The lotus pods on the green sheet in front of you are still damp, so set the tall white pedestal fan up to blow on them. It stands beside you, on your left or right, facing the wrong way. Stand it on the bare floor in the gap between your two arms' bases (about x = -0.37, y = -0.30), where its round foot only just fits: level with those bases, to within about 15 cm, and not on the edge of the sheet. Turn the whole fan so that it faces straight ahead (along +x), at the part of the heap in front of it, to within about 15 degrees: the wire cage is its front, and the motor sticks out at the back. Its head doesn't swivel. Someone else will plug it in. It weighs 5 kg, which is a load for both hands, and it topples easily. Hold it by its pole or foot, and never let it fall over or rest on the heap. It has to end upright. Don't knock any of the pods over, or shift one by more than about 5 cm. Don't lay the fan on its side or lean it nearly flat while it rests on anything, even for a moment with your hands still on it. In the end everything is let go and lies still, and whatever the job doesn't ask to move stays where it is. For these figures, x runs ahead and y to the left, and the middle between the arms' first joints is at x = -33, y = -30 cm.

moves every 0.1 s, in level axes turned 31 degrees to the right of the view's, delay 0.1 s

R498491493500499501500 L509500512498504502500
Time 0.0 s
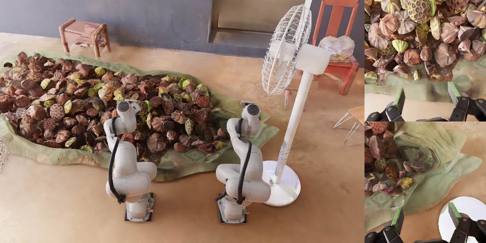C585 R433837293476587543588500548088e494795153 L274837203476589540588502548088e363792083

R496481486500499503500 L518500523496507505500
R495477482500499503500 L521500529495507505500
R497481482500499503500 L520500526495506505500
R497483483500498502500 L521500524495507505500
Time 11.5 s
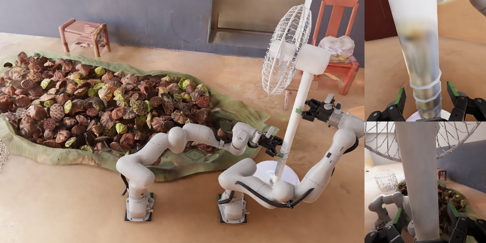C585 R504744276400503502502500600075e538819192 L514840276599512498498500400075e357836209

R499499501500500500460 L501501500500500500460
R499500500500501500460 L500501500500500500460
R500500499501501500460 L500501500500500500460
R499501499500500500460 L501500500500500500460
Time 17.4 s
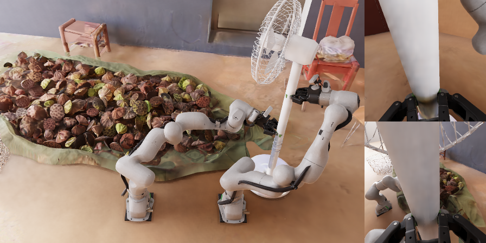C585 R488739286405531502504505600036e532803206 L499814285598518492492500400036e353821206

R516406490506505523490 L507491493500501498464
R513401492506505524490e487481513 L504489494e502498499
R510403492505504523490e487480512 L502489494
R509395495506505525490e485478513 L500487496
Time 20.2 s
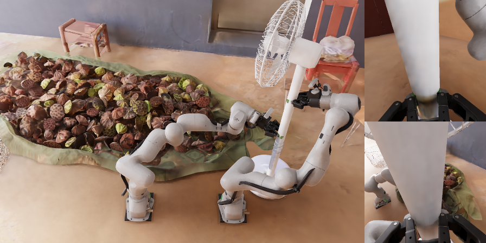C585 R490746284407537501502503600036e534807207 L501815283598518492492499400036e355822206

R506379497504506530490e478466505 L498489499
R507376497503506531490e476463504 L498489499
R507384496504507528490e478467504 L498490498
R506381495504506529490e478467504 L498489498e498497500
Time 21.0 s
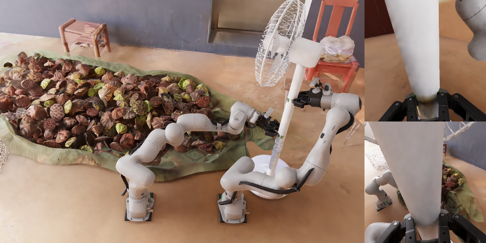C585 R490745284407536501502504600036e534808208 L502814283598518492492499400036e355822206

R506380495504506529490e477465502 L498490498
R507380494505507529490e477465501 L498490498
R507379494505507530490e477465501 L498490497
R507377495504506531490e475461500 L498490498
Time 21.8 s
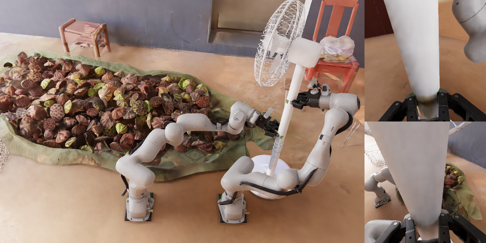C585 R490747285407537500501504600036e536810210 L501814284598518492492499400036e354822206

R509375494504508530490e473457495 L500491498
R510372495503507532490e470452494 L501491499
R510374495504507530490e471454494 L500492499
R510376495504507530490e471454497 L500492499
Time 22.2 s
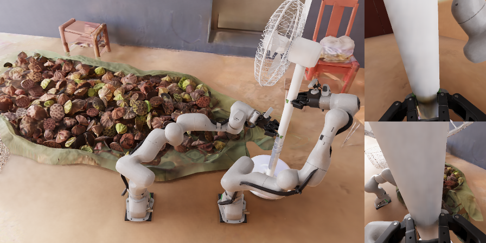C585 R490748284408538502503501600036e536811210 L501814283598518491491499400036e354822206

R509369497502506532490e469448498 L500490501
R509371497504507530490e468447497 L500491501
R510368496502506531490e466443495 L500491501
R511376496504508527490e468448496 L501493499
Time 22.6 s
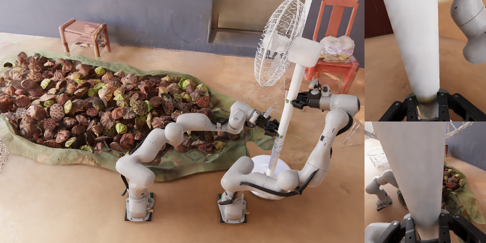C585 R489747285406535500501502600036e537812210 L501814283598518492491500400036e354822206

R512372493503507528490e469448497 L501493499
R512371493503507528490e468448497 L501493499
R512368495502506529490e465440496 L501492501
R511371495503507527490e466444497 L500493501
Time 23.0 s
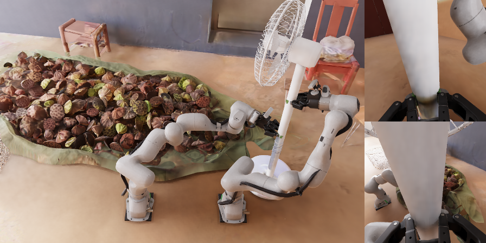C585 R489748284407536502503501600036e537813210 L501814283598518491491500400036e354822206

R511369496502506529490e464439496 L501493502
R510372496504508526490e466442496 L500493501
R511366495502507529490e464438495 L501492501
R512371496504509525490e466443495 L501494501
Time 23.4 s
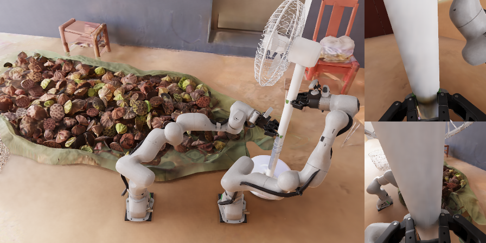C585 R489747285406534499500502600036e537813210 L500813283598518491491499400036e354822207

R515368494503509527490e466442494 L502495499
R514371493504510525490e468446493 L502496498
R516367492502509527490e465441492 L502495498
R515368492503509526490e467444493 L502496498
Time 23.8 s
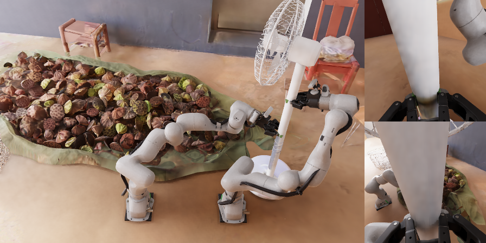C585 R489748285406534500501501600036e537813210 L501813283598518491491500400036e354822206

R514366494502508527490e464439493 L502495500
R513368493503509526490e466443494 L501495499
R513370493503509526490e467445495 L501496499
R514366492502508527490e466442496 L501496499
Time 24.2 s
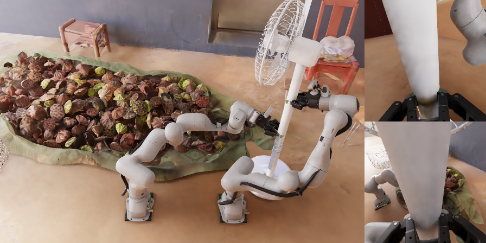C585 R489747285406534500500502600036e537814210 L501813283598517492492500400036e354822206

R513367492503508526490e467445497 L501496499
R514364493501507528490e464438496 L501495500e503499499
R514365493502509526490e465440495 L501496500
R514364493501507527490e462434493 L501496501
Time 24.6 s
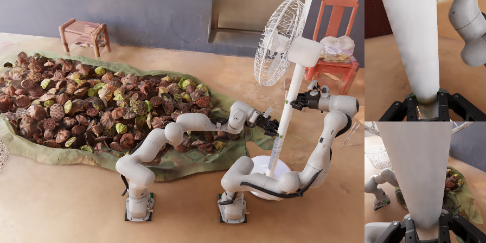C585 R489748284406533499500503600036e538816211 L501813283598517491491500400036e354822206

R513365493503509526490e463437494 L500496500
R513364493501507526490e461431492 L500496501
R512365494503509525490e462433492 L500496501
R513364494501507526490e459426490 L500496501
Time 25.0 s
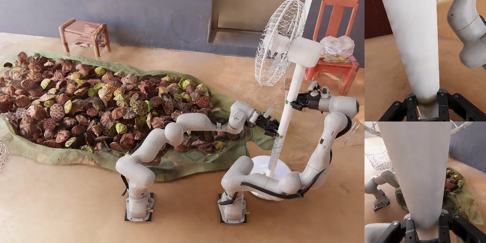C585 R489748284405532499500503600036e538816210 L501813283598517491491500400036e354822206

R512365494503509524490e460429490 L500496501
R513365493503508524490e460430491 L500497500
R510376492504508522490e467445498
R509378493505507521490e467446502 L499499502
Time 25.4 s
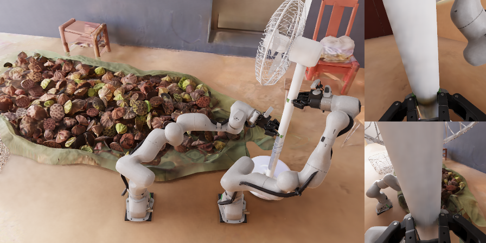C585 R490745285404530500502504600036e537813208 L501812283598517491491500400036e354822206

R510378493505507521490e468447503 L499499501
R511374492504506522490e466444504
R511374492504507522490e465442502
R511376493504507521490e466443504 L500499502
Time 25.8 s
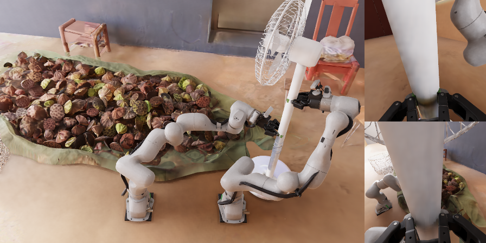C585 R489746285405530502503503600036e537813207 L501812282598517491491500400036e354822206

R512372493503506522490e463437505 L500499502
R510376493505507520490e465442505 L500500502
R511375492504506521490e466444506
R511375492504506521490e466443507
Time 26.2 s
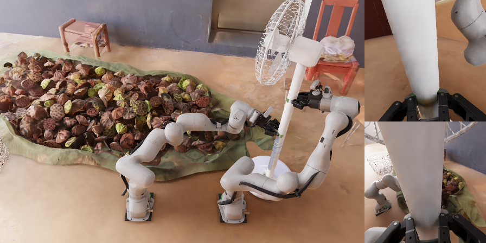C585 R490745285404529502503504600036e537813207 L501812283598517491491500400036e354822206

R511375492504506520490e466442508
R511376491504505520490e466443508
R510381491505506519490e468448507
R512378491505505521490e467446507
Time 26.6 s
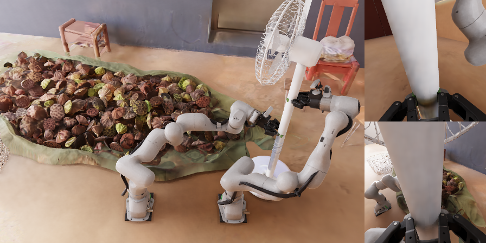C585 R490745285404529501503504600036e537813207 L501812283598516492492500400036e354821206

R511378491505506521490e468447506
R512379493505506520490e467446508
R512378493504505519490e466443510 L501500503e503500499
R512380496505507518490e466442510 L500500504e505500499
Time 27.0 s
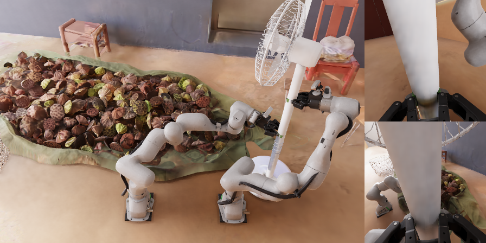C585 R490744284404528501503504600036e537812206 L501812282598516491491499400036e354821207

R512379494505506519490e466443511 L500501503
R510381493506506518490e468447510 L500501502
R511381493505506519490e468447511 L500501502
R507394492506505517490e475460512 L498502502
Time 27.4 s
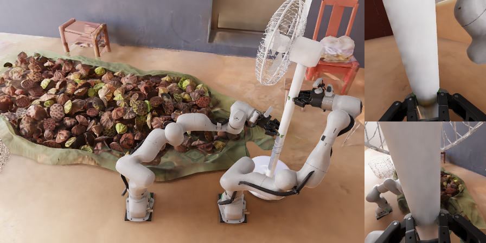C585 R491741285404526503504505600036e535809206 L501811282598516491491499400036e354822206

R507394493506504517490e475460514 L499502502
R509393493505504517490e472455514 L499502503
R508397492506504517490e475461512 L499503502
R508397490506504518490e477464510 L500503501
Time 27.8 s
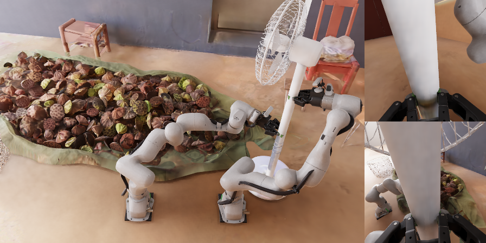C585 R491738285404526503504505600036e534808206 L501811283598516491491500400036e355821206

R507403491506504517490e479468509 L499503501
R507404490506504517490e479468509 L500503501
R505409490506504516490e481471507 L499504501
R506408490506503517490e480470507 L499504501e498500500
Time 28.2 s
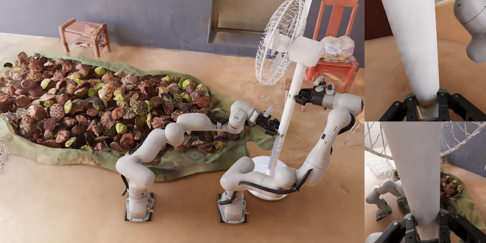C585 R491737286403526503505505600036e533806207 L501811283598516491491500400036e355822206

R505410489506503517490e481472506 L499504501
R507407491506503517490e479468506 L500504502
R506415491505504516490e482473505 L499504502
R505424490505503515535e488484517 L499505502500500502535
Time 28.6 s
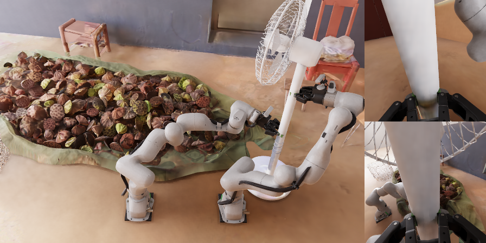C585 R491733285403523504505505600036e533805208 L501811283598516491491500400036e355821206

R505425490505503514535e487482517 L499505501500500502535
R506425491505503514535e485478517 L499505502500499501535
R505432491504502513527e487481514 L500516501499500503527
R500500500500500500517 L500500500500500500518
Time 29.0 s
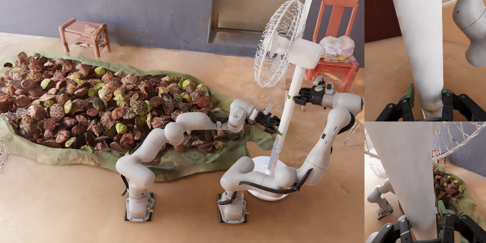C585 R491731284402521504504503600063e534807208 L501809282598515491491500400061e355820206

R500500500500500500508 L500500500500500500509
R498521500500497500500 L500499498
R510480499502502508500 L502515499
R499500496 L500508501
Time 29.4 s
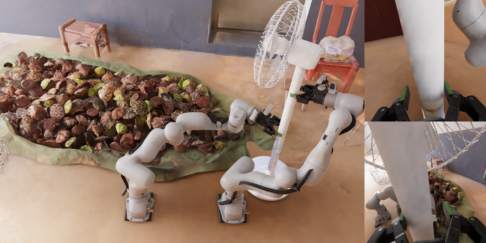C585 R492731283402520504504503600071e534807208 L501808283599514491491500400070e355820206

R498497502 L500503499
R504498500 L500504499
R504499498 L500505500
R501500498 L500504500
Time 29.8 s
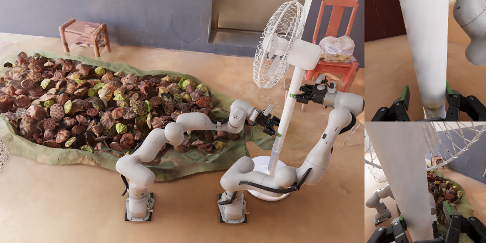C585 R491731284402521504504503600071e533806208 L501808283599515491491500400070e355821206

hold
hold
hold
hold
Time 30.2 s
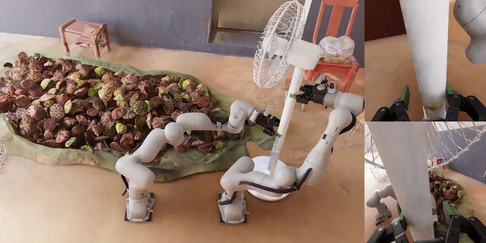C585 R491731284402521503504503600071e534807207 L501809283598515491491500400070e354822207

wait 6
R500506499500501503500 L500515499
R499512498501502505500 L500529497500500499505
R499512496501501504500 L500525498
R499512495501501504500 L500522497
R497510497501501505500 L500523497500500498500
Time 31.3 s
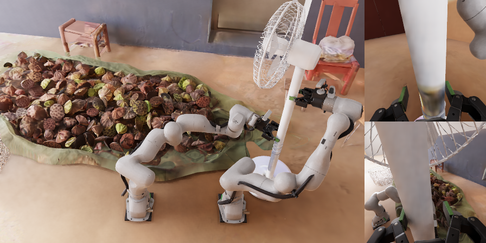C585 R491734283401515506506502600071e536812201 L501819282598515491491500400075e351825208

R497510498501500504500 L501522497
R500511495501500503500 L500522498
R499507497501501503500 L500516497
R498510498501501504500 L501520497500500498500
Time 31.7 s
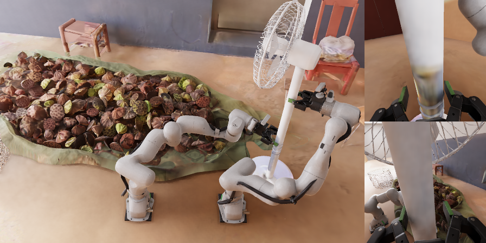C585 R491738283401510507507501600071e538817197 L501828281599514492492500400075e349828210

R499508497 L500515499
R499505497500500502500 L500508499
R498503499 L500505499
R498505498501501502500 L500510499
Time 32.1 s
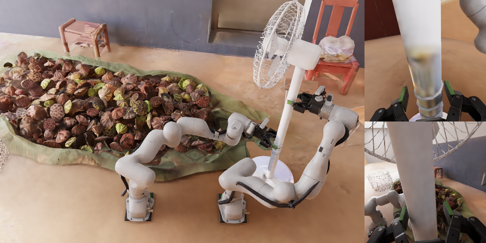C585 R491741282400507507507501600071e539820193 L501834280599513492492500400075e347831211

R500505497e498502488 L500511500
R499504497500500502500e497499488 L500508499
R499503498 L500506499500501498500
R498503500501500501500 L500506499
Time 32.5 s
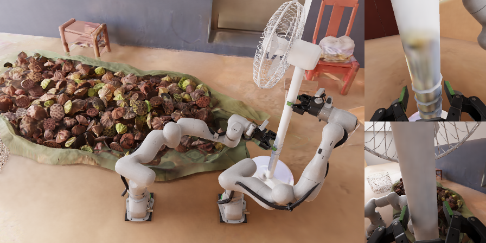C585 R491743281400504508508501600071e538821190 L501838280599513492492500400075e347833211

R499503499 L500507500
R499502498 L501503499
R499502498 L501500499
Re498497495
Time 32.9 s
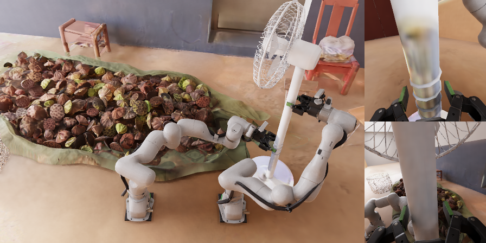C585 R491743281400503508508500600071e538821189 L501840280599512491491499400075e347835212

R499500500500500501460e498497496 L500499501500500499460
R500500500500500500460 L500499501500500499460
R499500499500500500460 L500500500500500500460
R499500499500500500460 L500500500500500500460
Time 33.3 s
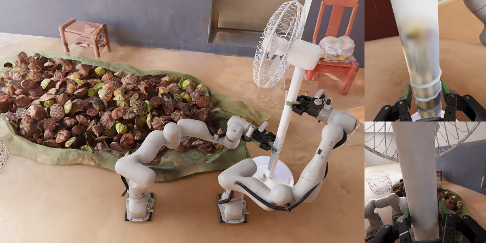C585 R491743281400503508508500600047e538821188 L501840280599511491491500400053e346835212

R500500500500500500460 L500500500500500500460
R500500501500501500464 L500500500500500500460
R500500501500501500465 L500500501500499500465
R500500501500500500465 L500500501500499500464
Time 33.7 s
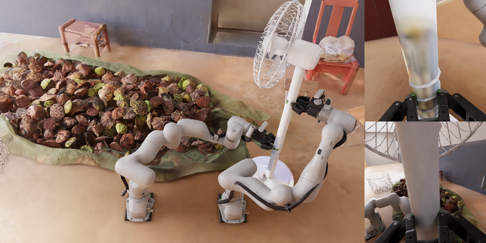C585 R491743281400503508508500600036e538821188 L501840280599511491491500400036e346835212

L500500501500499500464
hold
hold
hold
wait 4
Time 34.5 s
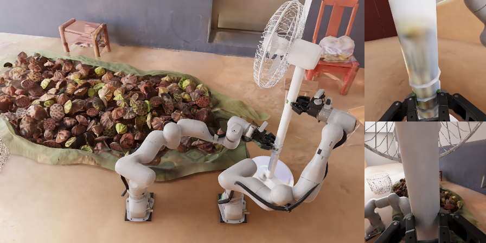C585 R491743281400503508508500600036e538821188 L501840280599512492492500400036e346835212

hold
R500499500 L500499500
R500498500 L500498500
R500496500 L500496500
R500494500 L500494499
R500491500 L500491499
R500488500e496490499 L500488499
R500485500e496489500 L500485499
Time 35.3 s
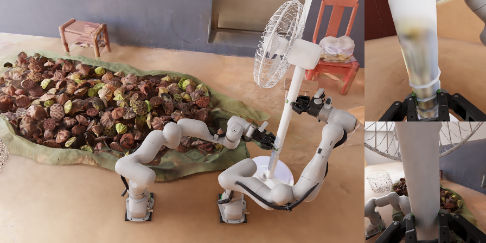C585 R491743281400505508508500600036e537819189 L501840280599513492492499400036e346834212

R500481499 L500482499
R501478498500501503490 L501479498
R502475497500501504490 L501476498
R504472497500501504490 L502473498
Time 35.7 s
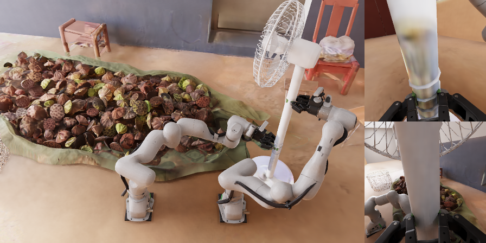C585 R490743282401507508508500600036e537817190 L501839280599514493493499400036e347833211

R504469496501501505490 L502470498500501497490
R505469496501500505490 L501470499500501497490
R505470496501500505490 L500471500500501497490
R505471496500500505490 L500471500500501497490
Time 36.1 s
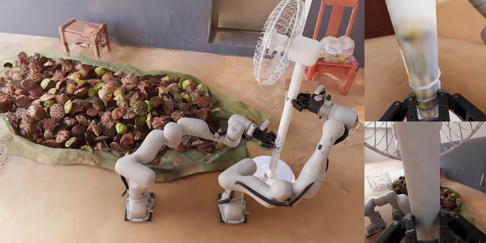C585 R490739283401507508508500600036e536815191 L502836280599514492492499400036e348831211

R505470496500500505490 L501471499500501497490
R505469495500500505490 L501470499500501497490
R505469495501500505490 L501470499500501497490
R505469495501500505490 L501470500500501497490
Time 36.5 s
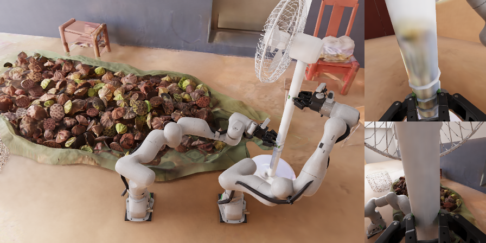C585 R491735283401507508508500600036e536813194 L503832280599514492492500400036e349830210

R505469495501500505490 L500470500
R505469496500500505490 L501470499
R504469496500500505490 L500470499500501497490
R505469495500500505490 L501470499
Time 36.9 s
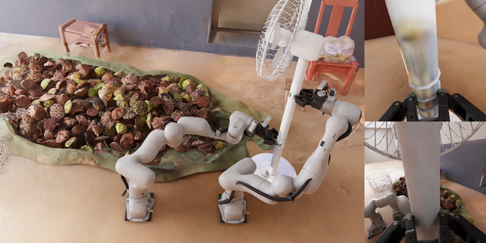C585 R492731283401507508508500600036e535810196 L503828281599514492492500400036e351828209

R505469495501500505490 L501470499
R505470495501500505490 L501470499
R504470495501500505490 L500471499
R503472495500500505490 L499473499
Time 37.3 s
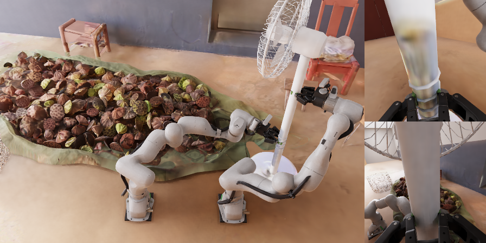C585 R492727283401507508508500600036e534808199 L504824281599514492492500400036e352827209

R503473495500500505490 L499474499
R503474494500500505490 L499475498
R503475494501500505490 L499476499
R503477494501500505490 L498478499
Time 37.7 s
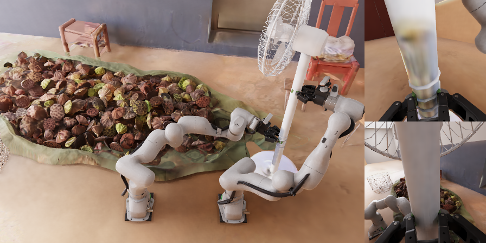C585 R492725283401507508508500600036e533807200 L504822281599514492492500400036e353826208

R503479495501500505490 L498479499
R503480495500500505490 L498480498
R503480495500501505490 L498480498
R503480495500501505490 L499480498
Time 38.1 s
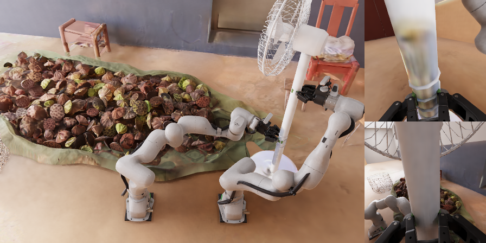C585 R492725283401507508508500600036e533806200 L504821281599514492492500400036e353826208

R503481495501500505490 L499482499
R503482495501500505490 L499483500
R502485496501500504490 L499485500
R501487497500500503490 L498487500
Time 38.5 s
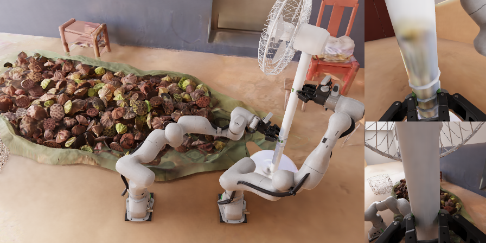C585 R493723283400505508508500600036e533806200 L504820281599513491491500400036e353825208

R501488497 L499488500
R502489497 L499489499
R502490497 L499490499
R501491497 L499492500
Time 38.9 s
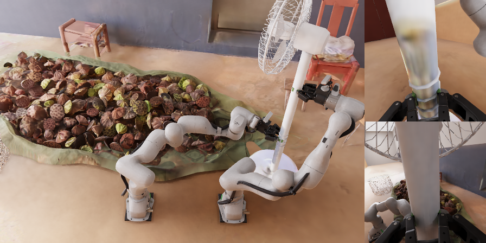C585 R493722283400505508508500600036e533806201 L504819281599513491491500400036e353825208

R501492497 L499492500
R501492497 L499493500
R501493498 L499494500
R501494499 L499494500
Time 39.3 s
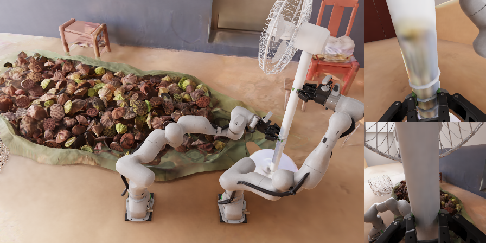C585 R493721282400504508508500600036e533806201 L504818281599512491491500400036e353825208

R501494499 L499494500
R501494499 L499494500
R501494499 L499495500
R501495499 L500495500
R501495498 L500495500
R500496499 L500496500
R500496499 L500496500
R500497499 L500497500
R500497499 L500497500
R500497499 L500497500
R500497499 L500497500
R500498499 L500498500
hold
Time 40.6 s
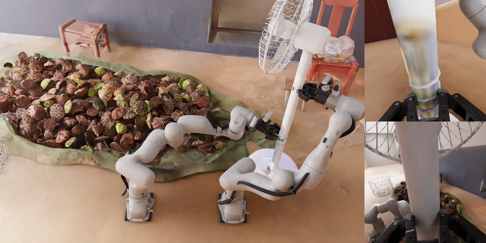C585 R493720282400503508508500600036e533806201 L504817281599512491491500400036e353825208

hold
R500498500 L500498500
R500497500 L500497500
R500495500 L500495500
R500494500 L500494501
R500492501 L499492501
R500491501 L499491502
R499489502 L499489502
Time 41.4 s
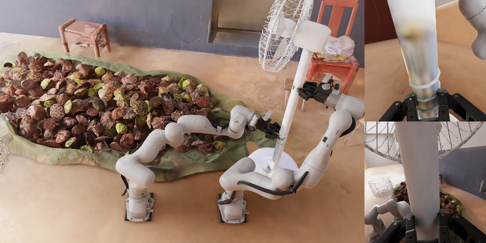C585 R493717282400503508508500600036e532804203 L503814281599511491491500400036e354824207

R499488502 L499488502
R499488503 L498488503
R498488503 L498488504
R498488504 L497489505
